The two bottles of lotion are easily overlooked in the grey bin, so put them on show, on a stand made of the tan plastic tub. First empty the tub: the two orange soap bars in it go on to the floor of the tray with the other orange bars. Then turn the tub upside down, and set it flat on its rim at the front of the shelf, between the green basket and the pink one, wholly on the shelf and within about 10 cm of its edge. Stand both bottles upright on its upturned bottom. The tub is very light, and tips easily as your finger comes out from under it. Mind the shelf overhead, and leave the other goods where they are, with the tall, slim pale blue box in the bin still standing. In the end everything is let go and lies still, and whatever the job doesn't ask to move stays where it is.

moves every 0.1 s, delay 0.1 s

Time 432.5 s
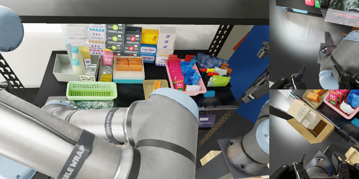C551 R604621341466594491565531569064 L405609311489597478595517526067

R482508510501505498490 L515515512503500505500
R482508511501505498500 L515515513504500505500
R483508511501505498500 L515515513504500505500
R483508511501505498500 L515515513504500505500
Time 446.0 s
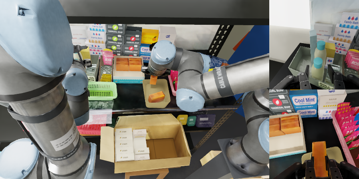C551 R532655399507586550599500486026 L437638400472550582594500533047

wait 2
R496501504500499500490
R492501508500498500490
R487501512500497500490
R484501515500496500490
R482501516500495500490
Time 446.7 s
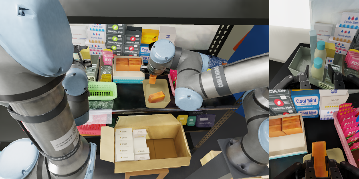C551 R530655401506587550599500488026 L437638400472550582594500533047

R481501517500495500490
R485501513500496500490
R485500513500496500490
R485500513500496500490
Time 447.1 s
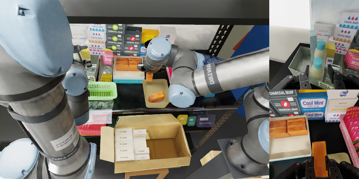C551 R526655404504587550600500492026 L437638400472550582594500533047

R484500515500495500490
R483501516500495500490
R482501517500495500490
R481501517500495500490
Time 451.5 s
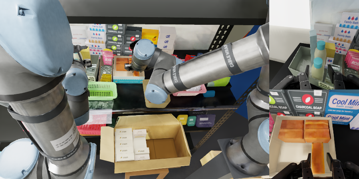C551 R511663415498587550600500505040 L437638400472550582594500533047

R500483490
R500491495
R500495497
R500497499
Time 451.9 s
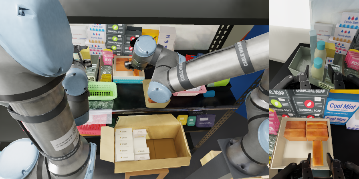C551 R511660413498587550600500505040 L437638400472550582594500533047

hold
hold
hold
hold
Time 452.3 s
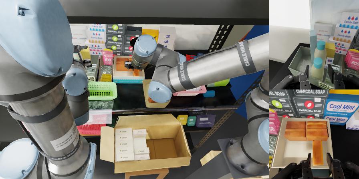C551 R511660413498587550600500505040 L437638400472550582594500533047

hold
R500501499
R500502497499502500500
R501503493498505501500
R502505489496509501500
R502506484495513502500
R503506479494518502500
R505506475493521502500
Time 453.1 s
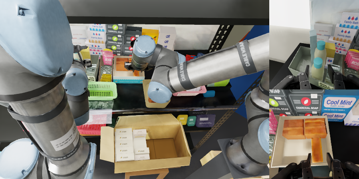C551 R512662410502588547600501495040 L437638400472550582594500533047

R507506471493525502500
R509506468493528502500
R511505465493531501500
R514504463494533501500
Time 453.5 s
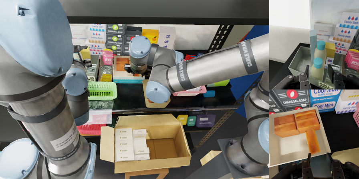C551 R514663402510591540596502472040 L437638400472550582594500533047

R516502461495535500500
R518500460496536499500
R520498460498537497500
R522496460499537496500
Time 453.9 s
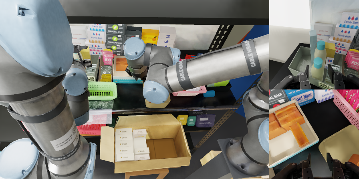C551 R518664393521592532584500445040 L437638400472550582594500533047

R523493461501537496500
R523491462502536495500
R523490464504534495500
R523489467505532494500
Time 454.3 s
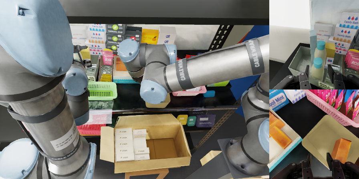C551 R523662385532591526566498425040 L437638400472550582594500533047

R521488470505529494500
R519488473505525495500
R517489477505522495500
R513490482504517496500
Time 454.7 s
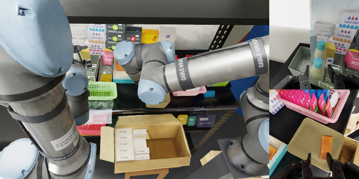C551 R528660378542588521547498412040 L437638400472550582594500533047

R510493487503513497500
R506495492502508498500
R503497495501505499500
R501498497
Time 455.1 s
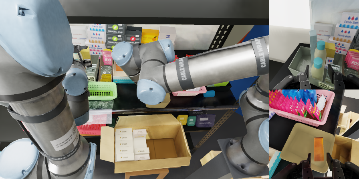C551 R530659375546587518538500407040 L437638400472550582594500533047

R500498498
hold
hold
hold
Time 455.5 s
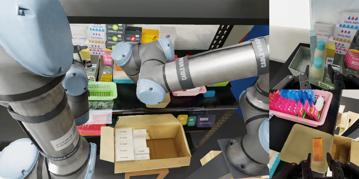C551 R530658374547586518536500407040 L437638400472550582594500533047

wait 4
R501506501
R503512502
R504518503
R506523504
R506525504
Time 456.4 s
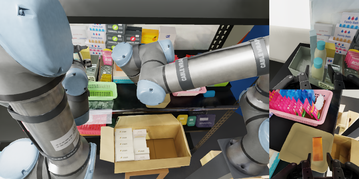C551 R530660374546587518536500407040 L437638400472550582594500533047

R506521504
R507520504
R509520505
R511521505
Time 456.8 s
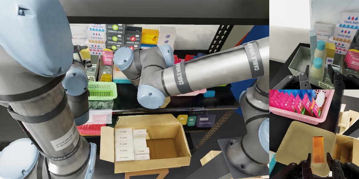C551 R532666375546587518536500407040 L437638400472550582594500533047

R512522505
R513523505
R512520505
R510518505
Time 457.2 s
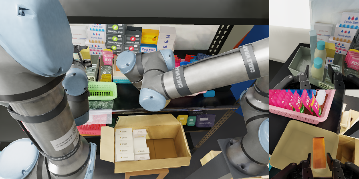C551 R534670376546587518536500407040 L437638400472550582594500533047

R508513504500499500460
R506509503500499500460
R504505502500500500460
R503503501
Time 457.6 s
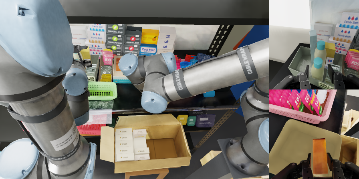C551 R535673377546587518537500407027 L437638400472550582594500533047

R502502501501500499470
R502502501501500499475
R502502501500500499475
R502502500500500499475
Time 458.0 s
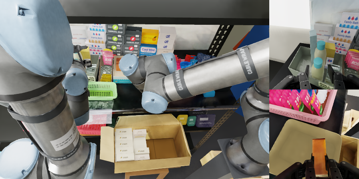C551 R536673377546587518537500407025 L437638400472550582594500533047

R502502500
R502502500
R502502500
R502502500
R502500500
R502499500
R502485500
R502472500
R500458500
R500449500
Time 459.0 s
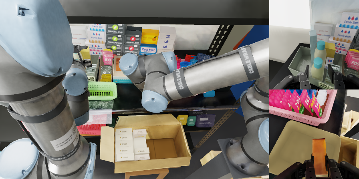C551 R536668377547586518537500407025 L437638400472550582594500533047

R500459500
R500471500
R500483500
R500491500
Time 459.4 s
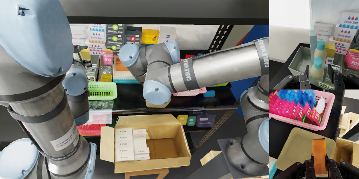C551 R536660377547586518537500407025 L437638400472550582594500533047

R500496500
hold
hold
R500503500
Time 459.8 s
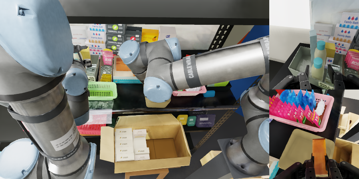C551 R536658377547587518537500407025 L437638400472550582594500533047

R500503500
R500503500
R501503500
R501502500
hold
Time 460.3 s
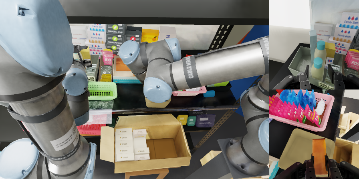C551 R536659377546587518537500407025 L437638400472550582594500533047

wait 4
R496499504500496500490
R491498509500492500490
R487497513500488500490
R483497515500486501490
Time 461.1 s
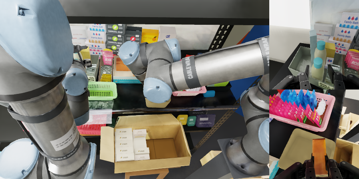C551 R535659378546586520540499408025 L437638400472550582594500533047

R482497517500484501490
R481497517500484501490
R481497518500483500490
R481497517500483500490
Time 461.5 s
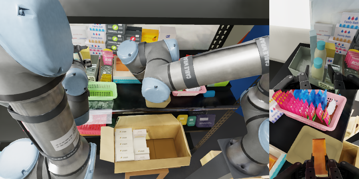C551 R531658382543587525552500414025 L437638400472550582594500533047

R481497517501483500490
R480497517501483500490
R480497518501483500490
R480497518500483500490
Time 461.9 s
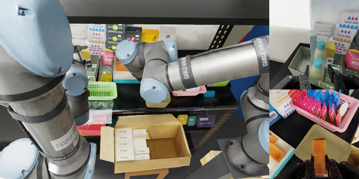C551 R527658387539586531563500422025 L437638400472550582594500533047

R480497518500483500490
R481497518500483500490
R481497518500483500490
R482497518500484500490
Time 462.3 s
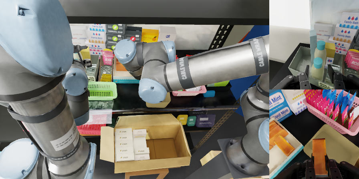C551 R522657391534587537574499433025 L437638400472550582594500533047

R481497518500484500490
R481496518500483501490
R481496518500483501490
R481496518500483501490
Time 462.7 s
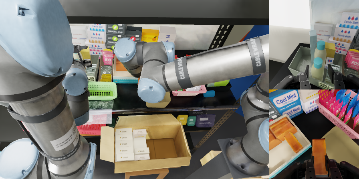C551 R518656395529587541582500443025 L437638400472550582594500533047

R482497518500483500490
R482498518500483500490
R482498518500483500490
R482498518501484500490
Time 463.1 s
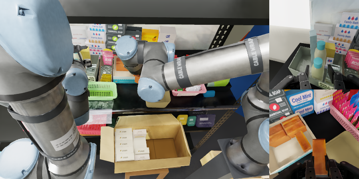C551 R514656399523587544589500455025 L437638400472550582594500533047

R482497518501484500490
R482497518501484500490
R482497518500483500490
R482497517500483500490
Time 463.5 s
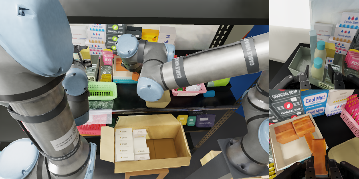C551 R509655404516587547595500469025 L437638400472550582594500533047

R482497517500483500490
R482497517500483500490
R481497518500483500490
R481496518500484500490
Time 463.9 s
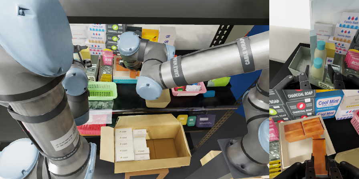C551 R506655408510587549598500481025 L437638400472550582594500533047

R481497518500484500490
R481496518500484500490
R481497518500483500490
R481497517500483500490
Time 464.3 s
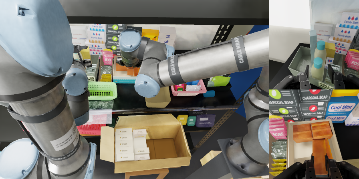C551 R502654412503587549600499494025 L437638400472550582594500533047

R483502515501487501490
R485508513501491501490
R489508510501495501490
R493513506
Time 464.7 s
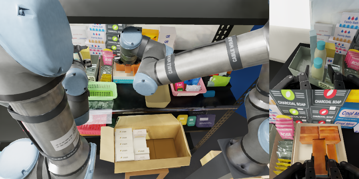C551 R498655415498587550600500504025 L437638400472550582594500533047

R495516504
R497519502
R499522501
R500524500
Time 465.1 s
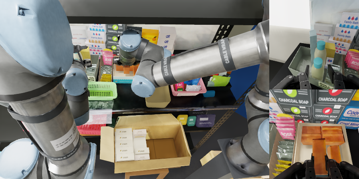C551 R497659416497586550600500505025 L437638400472550582594500533047

R500519500
R500519500
R500519500
R500521500
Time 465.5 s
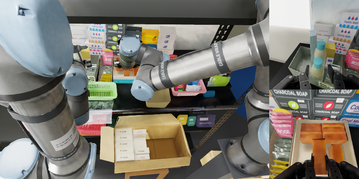C551 R497664416497586550600500505025 L437638400472550582594500533047

R500523500
R499524500
R499519500
R499516500
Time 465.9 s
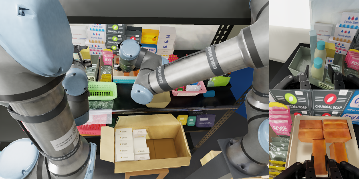C551 R497669416497586550600500505025 L437638400472550582594500533047

R500513500
R500509500500500500515
R500506500500500500515
R500504500500500500515
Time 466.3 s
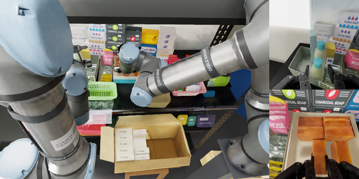C551 R497672416497586550600500505025 L437638400472550582594500533047

R500502500500500500515
R500501500500500500513
hold
hold
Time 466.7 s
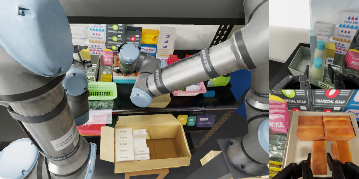C551 R497672416497586550600500505040 L437638400472550582594500533047

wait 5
R500490498
R500479497
R501464488
R500452479
R499459480
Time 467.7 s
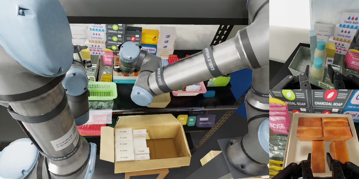C551 R497667415498587550600500505040 L437638400472550582594500533047

R499469484
R500482490
R500490494
R500495497
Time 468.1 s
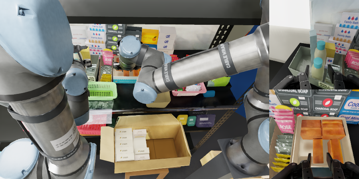C551 R497660411497587550600500505040 L437638400472550582594500533047

R499497498
R499498499
hold
hold
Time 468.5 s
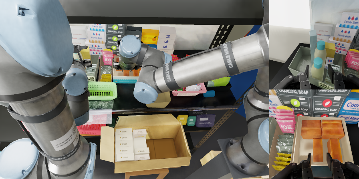C551 R497660411497586550600500505040 L437638400472550582594500533047

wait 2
R502502497498500499500
R508507486492500495500
R518512470485500491500
R530515453477501486500
R543514437470502482500
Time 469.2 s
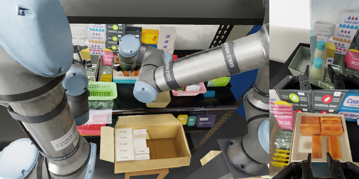C551 R499662406501590543600496506040 L437638400472550582594500533047

R552509426466503479500
R557502422465505478500
R554495427468506480500
R544492441475506484500
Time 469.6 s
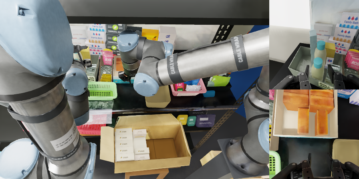C551 R513664387520597514597479507040 L437638400472550582594500533047

R530492460483504489500
R518494476490503494500
R510496488495502497500
R505498495
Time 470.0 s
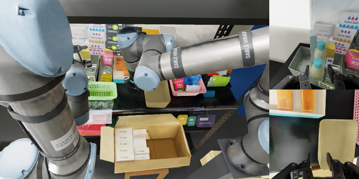C551 R518662379527596503596473507040 L437638400472550582594500533047

R503499498
hold
hold
hold
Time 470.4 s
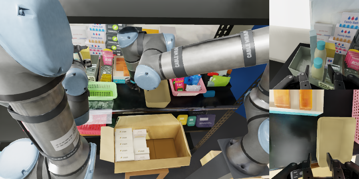C551 R519662379527596502596473506040 L437638400472550582594500533047

hold
R502506501
R503512501
R505517501
R506522501
R505518501
R505519501
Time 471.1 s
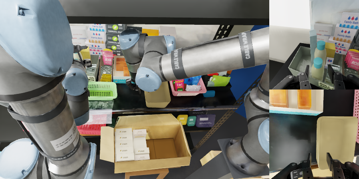C551 R520666379527596501596473506040 L437638400472550582594500533047

R505520501
R506522501
R506524501
R506521501
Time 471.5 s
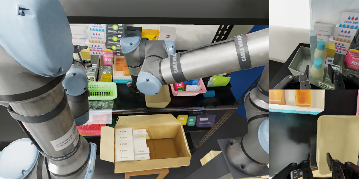C551 R521670379527596501596473506040 L437638400472550582594500533047

R505517501
R503512501500501499460
R502508500500501499460
R501505500500500499460
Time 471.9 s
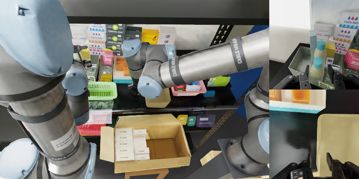C551 R522674379527596501596473505034 L437638400472550582594500533047

R500503500
R500502500500500500471
R500502500500500500485
R500502500500500500490
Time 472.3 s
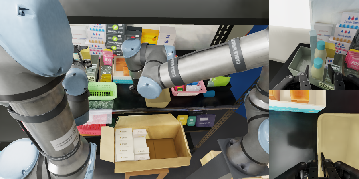C551 R523674379528596501596472505010 L437638400472550582594500533047

R500501500500500500490
R500501500500500500490
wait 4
R500498500
R500495500
R500493495500493500490
R500491489500487500490
R498490487500483500490
R498493482500478500490
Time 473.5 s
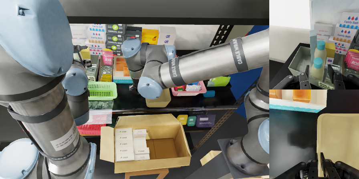C551 R523673378528596503595472511010 L437638400472550582594500533047

R498495480500475500490
R498496483500478500490
R498498481500475500490
R498498480501473500490
